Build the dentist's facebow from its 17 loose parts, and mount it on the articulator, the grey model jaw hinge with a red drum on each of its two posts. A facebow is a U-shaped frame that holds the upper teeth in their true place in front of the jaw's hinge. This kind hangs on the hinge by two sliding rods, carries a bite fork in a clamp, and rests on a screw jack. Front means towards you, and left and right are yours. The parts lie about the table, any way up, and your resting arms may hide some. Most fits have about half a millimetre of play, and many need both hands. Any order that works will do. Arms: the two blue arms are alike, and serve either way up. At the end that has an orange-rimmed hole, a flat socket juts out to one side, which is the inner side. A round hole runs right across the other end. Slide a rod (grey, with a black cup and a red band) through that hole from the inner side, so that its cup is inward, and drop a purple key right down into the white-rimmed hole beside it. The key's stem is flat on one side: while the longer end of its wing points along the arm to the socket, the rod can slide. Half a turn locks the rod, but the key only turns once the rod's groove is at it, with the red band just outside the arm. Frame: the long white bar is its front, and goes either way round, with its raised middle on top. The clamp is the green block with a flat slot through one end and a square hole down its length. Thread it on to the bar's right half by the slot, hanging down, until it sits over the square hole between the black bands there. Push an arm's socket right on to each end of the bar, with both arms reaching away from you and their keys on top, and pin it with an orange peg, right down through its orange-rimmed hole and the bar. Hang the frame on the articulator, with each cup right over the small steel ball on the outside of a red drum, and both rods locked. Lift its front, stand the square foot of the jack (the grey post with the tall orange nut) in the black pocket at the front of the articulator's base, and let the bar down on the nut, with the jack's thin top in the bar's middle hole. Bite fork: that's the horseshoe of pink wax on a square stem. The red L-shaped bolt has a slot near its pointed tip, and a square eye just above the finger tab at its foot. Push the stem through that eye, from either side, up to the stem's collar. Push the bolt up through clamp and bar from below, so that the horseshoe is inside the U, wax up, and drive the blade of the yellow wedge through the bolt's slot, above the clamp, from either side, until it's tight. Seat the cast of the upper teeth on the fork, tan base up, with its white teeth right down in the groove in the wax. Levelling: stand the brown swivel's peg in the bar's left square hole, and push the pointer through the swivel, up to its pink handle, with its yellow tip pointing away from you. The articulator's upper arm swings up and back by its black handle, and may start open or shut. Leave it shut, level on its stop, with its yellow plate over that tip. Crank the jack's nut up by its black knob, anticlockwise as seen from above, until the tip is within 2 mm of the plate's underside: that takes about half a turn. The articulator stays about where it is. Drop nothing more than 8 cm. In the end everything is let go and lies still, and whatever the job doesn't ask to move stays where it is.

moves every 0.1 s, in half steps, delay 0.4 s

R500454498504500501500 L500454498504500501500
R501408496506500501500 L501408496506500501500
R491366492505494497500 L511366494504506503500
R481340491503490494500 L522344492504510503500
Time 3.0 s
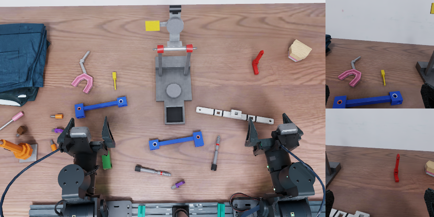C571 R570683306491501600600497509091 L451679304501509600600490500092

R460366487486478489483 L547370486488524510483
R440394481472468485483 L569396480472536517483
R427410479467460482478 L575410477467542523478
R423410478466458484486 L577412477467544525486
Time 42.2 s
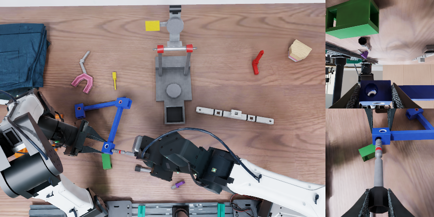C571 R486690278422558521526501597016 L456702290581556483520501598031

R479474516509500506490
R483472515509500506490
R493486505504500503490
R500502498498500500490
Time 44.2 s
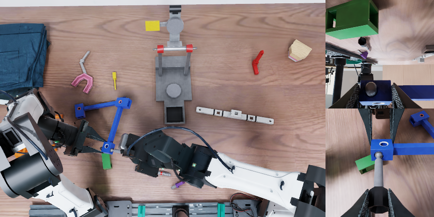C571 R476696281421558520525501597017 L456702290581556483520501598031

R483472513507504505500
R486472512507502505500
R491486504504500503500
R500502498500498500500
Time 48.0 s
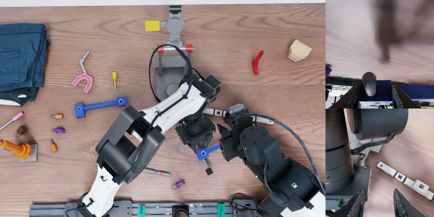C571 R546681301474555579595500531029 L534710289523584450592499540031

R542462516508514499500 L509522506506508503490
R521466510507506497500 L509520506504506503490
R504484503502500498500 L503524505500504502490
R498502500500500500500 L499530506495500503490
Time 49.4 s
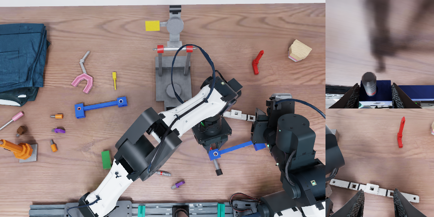C571 R565677307497552585600501502029 L540713289518586452594499533031

R504496501 L505498505
R504496499 L505498505
R504496499 L505498505
R504496501 L505498505
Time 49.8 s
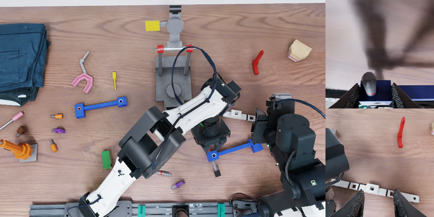C571 R565677307497552585600501502029 L539716289516585450595501532031

R504496501 L505498505
R504496499 L505498505
R504496499 L505498505
R504496501 L505498505
R504496501 L505498505
R504496501 L506514501508502501490
R504496499 L507532497513504504490
R504496499 L501534492511504506490
R504496501 L488532486504502511490
R504496501 L488522486502500513490
R504496499 L490518490500500510490
R504496499 L491514494499500506490
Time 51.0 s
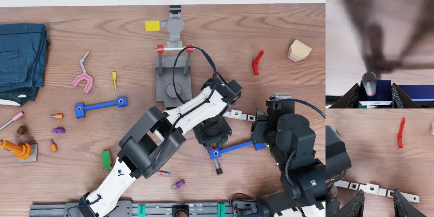C571 R565677307497552585600501502029 L541718291518587454595496531031

R504496501 L490512498497498504490
R504496501 L491510496
R504496499 L493508493
R504496501 L493508493
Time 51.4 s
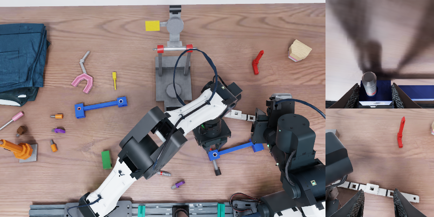C571 R565677307497552585600501502029 L541719290517587454595498531031

R504496501 L493508493
R504496499 L493508493
R504496501 L495508493
R502496500 L493508493
R504496501 L495508493
R504498499 L493508493
R504496499 L493508493
R504496501 L493508493
R504496501 L493508493
R504496499 L493508493
R504496499 L495508493
R504496501 L497506495
R504496501 L498504498
R504496499 L498504498
R504496499 L498504498
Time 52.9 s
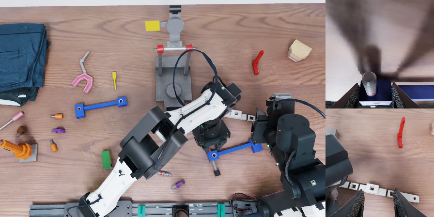C571 R565677307497552585600501502029 L540720290516587453595499531031

R504496501 L498504498
R504496501 L498504498
R504496501 L498504498
R504496499 L498504498
R504496499
R502496500
R502496500
R504496499
R504496501 L498502498500500502516
R502496500 L498502500500500502516
R504496501 L500502500502500500511
R504496501
R504496499
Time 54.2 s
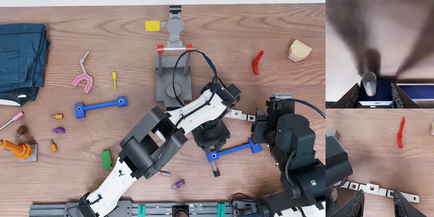C571 R565677307497552585600501502029 L540720289516587453595499531035

R504496501 L500496502
R502498500 L499496504
R502496498 L499496504
R504496499 L500496502
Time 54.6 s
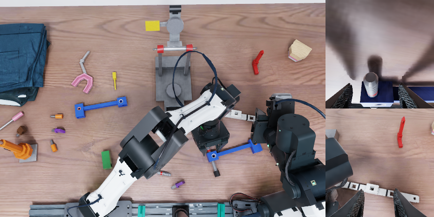C571 R565677307497552585600501502029 L540721289516587453595499531046

R504496501 L500496502
R502496500 L500496502
R502496500 L499496504
R504496501 L499496504
R504496499 L500496502
R504496499 L502496502
R504496501 L500496502
R502498500 L501494504
R504496501 L499494504
R504496499 L501494504
R497490493499488492500 L500470520504502499500
R490482486499476486500 L500446536508502499500
R470500472490454478500 L496418554513498494500
R455510468484438475500 L492404570519496487500
R439532454480422474500 L465412583518486489500
R426552446476410475500 L448416598518480489500
R423552441479404480500 L437420604516474491500
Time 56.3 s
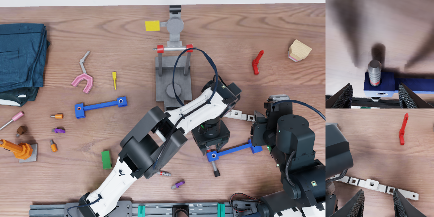C571 R564680304493557582599496512029 L540715291515587453595501532046

R424554439481402482500 L433424604516472493500
R420552435484398489500 L445452581511478496500
R421552433487398494500 L456476563506486499500
R419550431490398500500 L477480539504494499500
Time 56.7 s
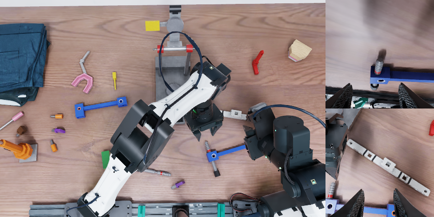C571 R557688296472570565587489549029 L531708304522587456590500544046

R417548428493396507500 L490486523
R418548426494398513500 L496492513
R418548426494398519500 L496494509
R418548424495400528500 L496496509
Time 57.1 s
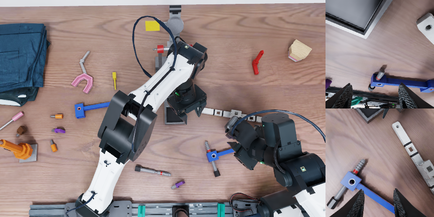C571 R548696287451578539554492584029 L523705314527588460583499555046

R419548420496404534500 L496496509
R425540421495412538500 L496494509
R432534425495422540500 L496494509
R446522439495440538500 L496494509
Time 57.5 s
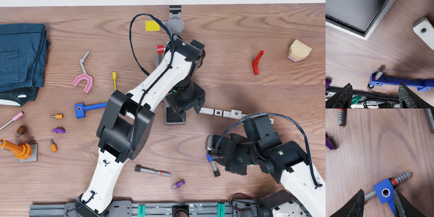C571 R537707278437577504508501600029 L523704315527588461583499555046

R457514447496452534500 L496496509
R474500463496470524500 L496494509
R484492475497482518500 L498496510
R491490484496492511500 L497502504500502500500
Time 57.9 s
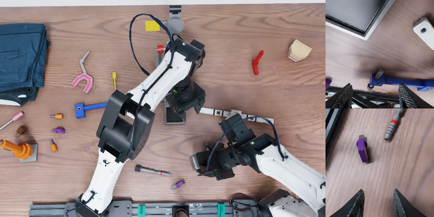C571 R527716270430566475468503595029 L523704315527588461583499555046

R494492487495496507500 L498508498496500499500
R496494487495496505500 L497506495
R496494489495496505500 L496506497
R496494489495496505500 L496504497
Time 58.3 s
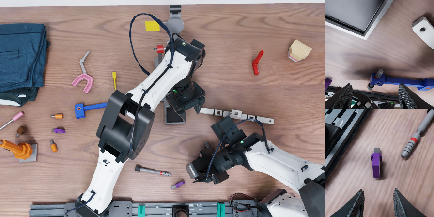C571 R524717267428561467459500591029 L523704315527588461584499555046

R496494489495496505500 L496504497
R496496489495496505500 L498504498
R498496489495496505500 L496504497
R498496489495496503500 L496504497
R498494489495496503500 L496504497
R497494491495496503500 L498504498
R496494491497496506500 L496504497
R495494493497496506500 L498504498
R497494491495496503500 L496504497
R497494491495496503500 L496504497
R484500485495498507500 L496504497
R471508479494498509500 L496504497
R468520472491502504500 L499504496
R475530471488506498500 L498504498
R482526474487506494500
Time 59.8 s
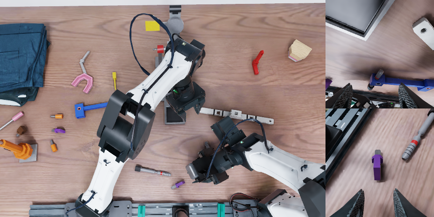C571 R523717267427560467458499591029 L523704315527588460584499555046

R489522480487506492500
R492516486489504494500
R494514489491504494500
R498510489492502497500
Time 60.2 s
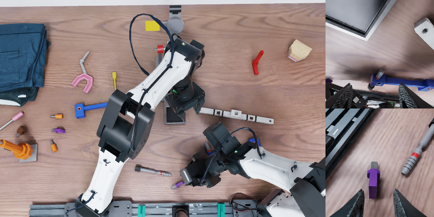C571 R517721264425558468457495590029 L523705314527587460584499555046

R500508490494502497500
R501506492
R501504492
R501504492
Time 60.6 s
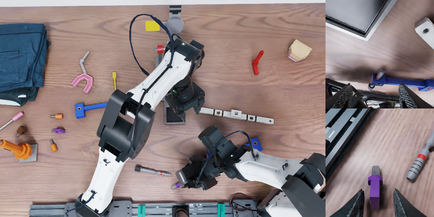C571 R516722263425558468459498591029 L523705314528587459584499555046

R501504492
R501504492
R501504492
R501502492
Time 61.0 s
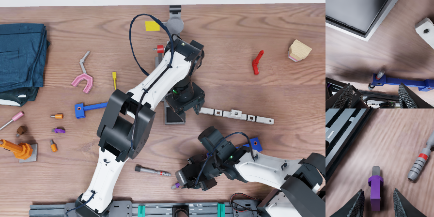C571 R516723263425558468460499592029 L523705314528587459584499555046

R503502492
R503502494
R501502494
R501502494
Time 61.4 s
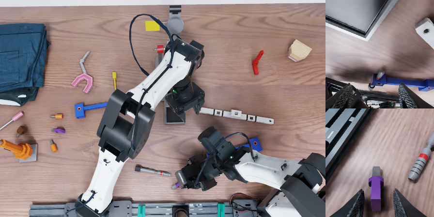C571 R516723263425558468460499592029 L523705314528587459584499555046

R501502494
R501502494
R494494497496498501500
R488486500495496505500
R487486502497496506500
R487484504497496506500
R493492503499498504500
R500500500500500500500
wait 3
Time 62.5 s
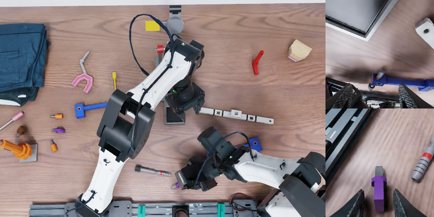C571 R516723262426558467459501591029 L523705314528587459584499555046

hold
R500500500500498500494
R500500498500498500494
R500500500502500500488
R500500500500500500488
R500500500500498500489
R500498500500498502492
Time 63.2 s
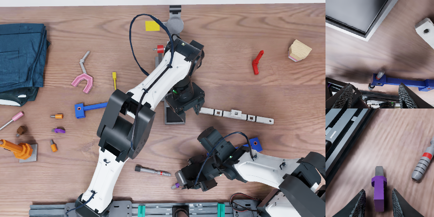C571 R516723262426558467460501591023 L523705314528587459584499555046

R500498500502498502494
R500498500500500502495
R500498500500500500495
R500498500500498500495
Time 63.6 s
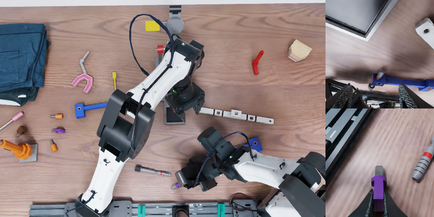C571 R516723262426559467460501591008 L523705314528587459584499555046

R500498500500498502504
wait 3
R493466507503500505500
R485434514507500507500
R483420525507506507500
R481420539507512507500
R494444535489526494500
R500462533475540483500
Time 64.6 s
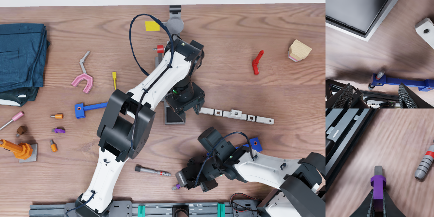C571 R518722261428559465460505591007 L523705314528587459584499555046

R505472540464556473500
R507472542457566468500
R508474544454572463500
R510474545454576463500
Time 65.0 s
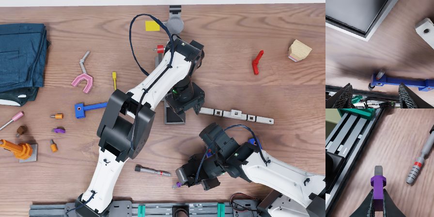C571 R517713262427560467466510594007 L523705314528587459584499555046

R510474546456580464500
R512474547456582464500
R512474547455584466500
R514474547457586466500
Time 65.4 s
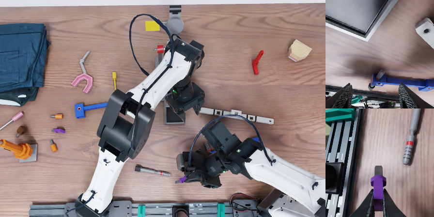C571 R520711264432568473501538592007 L523705314528587459584499555046

R514474545459588466500
R514474545461588467500
R516478546462590465500
R518484546462590463500
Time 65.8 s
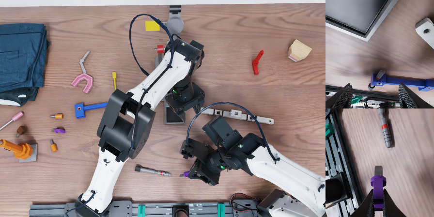C571 R522709266438576479543555572007 L523705314528587459584499555046

R518484546464592465500
R519486544464594465500
R519484544468596464500
R519482544470596464500
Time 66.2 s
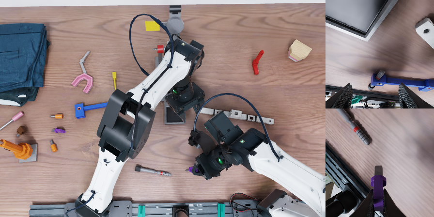C571 R524706268448584484577554534007 L523705314528587459584499555046

R520482544472598464500
R522484545474598465500
R524484545476600465500
R524484545478600466500
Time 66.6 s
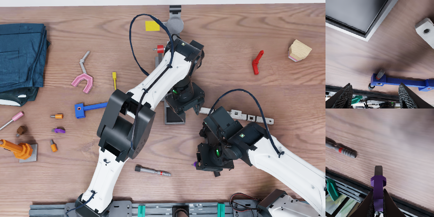C571 R525705272458590488591540487007 L523705314528587459584499555046

R523484543483594469500
R521486542485588471500
R520486538490574476500
R516486535496562479500
